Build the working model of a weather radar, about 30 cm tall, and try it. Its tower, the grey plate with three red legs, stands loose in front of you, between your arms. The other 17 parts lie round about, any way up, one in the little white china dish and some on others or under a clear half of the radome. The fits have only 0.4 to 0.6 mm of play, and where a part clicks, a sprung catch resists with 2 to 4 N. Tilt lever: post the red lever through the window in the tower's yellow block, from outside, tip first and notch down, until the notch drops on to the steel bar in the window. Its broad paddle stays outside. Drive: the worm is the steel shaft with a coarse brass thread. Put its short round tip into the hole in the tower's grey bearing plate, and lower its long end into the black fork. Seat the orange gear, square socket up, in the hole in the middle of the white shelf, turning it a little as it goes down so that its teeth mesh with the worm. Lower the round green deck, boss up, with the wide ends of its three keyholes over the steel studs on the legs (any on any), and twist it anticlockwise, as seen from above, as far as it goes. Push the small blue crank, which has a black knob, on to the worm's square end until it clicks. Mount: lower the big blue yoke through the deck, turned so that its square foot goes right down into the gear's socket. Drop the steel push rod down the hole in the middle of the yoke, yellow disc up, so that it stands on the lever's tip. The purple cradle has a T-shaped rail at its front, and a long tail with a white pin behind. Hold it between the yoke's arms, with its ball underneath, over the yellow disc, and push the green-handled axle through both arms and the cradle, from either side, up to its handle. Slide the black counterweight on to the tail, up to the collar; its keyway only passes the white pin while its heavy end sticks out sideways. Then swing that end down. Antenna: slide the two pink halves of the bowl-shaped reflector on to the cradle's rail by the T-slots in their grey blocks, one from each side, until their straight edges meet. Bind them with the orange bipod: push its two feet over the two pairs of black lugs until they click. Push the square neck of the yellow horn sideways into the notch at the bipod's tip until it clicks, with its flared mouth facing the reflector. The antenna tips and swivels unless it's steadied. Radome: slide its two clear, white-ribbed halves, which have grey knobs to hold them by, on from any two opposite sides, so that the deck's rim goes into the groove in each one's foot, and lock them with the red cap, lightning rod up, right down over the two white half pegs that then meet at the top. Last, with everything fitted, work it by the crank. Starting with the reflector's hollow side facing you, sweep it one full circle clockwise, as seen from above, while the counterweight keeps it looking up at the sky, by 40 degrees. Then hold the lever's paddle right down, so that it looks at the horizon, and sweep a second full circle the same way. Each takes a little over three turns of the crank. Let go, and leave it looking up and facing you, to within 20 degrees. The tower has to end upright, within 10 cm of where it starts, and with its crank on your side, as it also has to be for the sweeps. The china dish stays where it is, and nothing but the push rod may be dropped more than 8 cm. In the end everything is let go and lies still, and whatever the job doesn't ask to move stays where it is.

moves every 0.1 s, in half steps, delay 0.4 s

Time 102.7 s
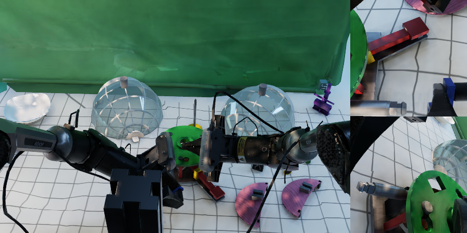C540 R509655408418537544511435575000 L507665381571570508512499401031

L508488506
L508486506
L506488504
L504492502
L504496498
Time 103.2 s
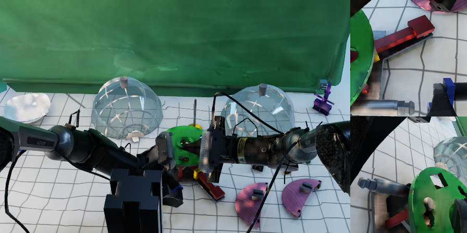C540 R509656408419537545511435575000 L507666382572569508512500401031

L502496498
hold
hold
hold
hold
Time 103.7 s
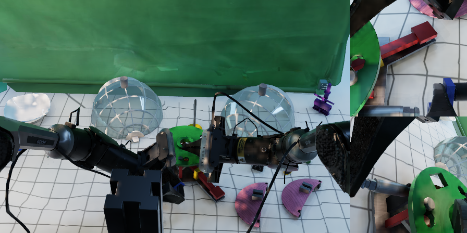C540 R509656408419537545511435575000 L508664383573568509511501401031

R504512500
R506522502
R504528502
R504526500
R504522500
R502520500
R504524498
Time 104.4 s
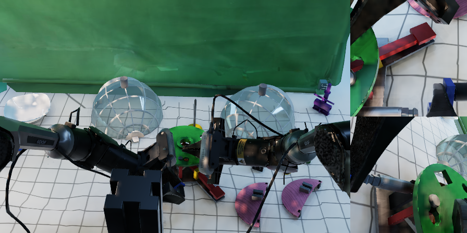C540 R510659409419539544510435575000 L508664383573568508511500401031

R506530498
R506530496
R506530496494502496500
R508530496494502496500
R508530496492502496500
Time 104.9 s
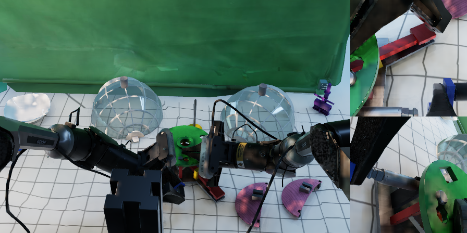C540 R509660409418535545511433573000 L508664383573568508511500401032

R508530496492502496500
R508530496492502496500
R508528496494502496500
R508528496494502496500
R508528496494502494500 L502502502500504506490
R508530496492502494500 L502502504501506514490
R508530496492502494500 L500504506499506514490
R508530496494502494500 L498508506499502510490
